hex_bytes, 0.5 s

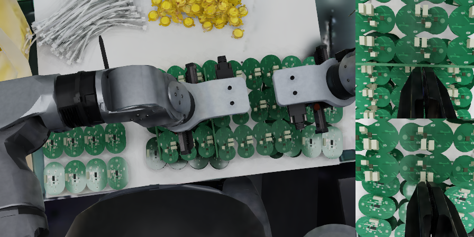R 172 673 128, -41 91 -6, -14 0 99, 0. L 47 672 109, 40 92 6, 16 0 -99, 0. Camera 726, 0 99 15, 100 0 0

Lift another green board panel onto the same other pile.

946836892800800800FFF6B87DA774800800800FFF
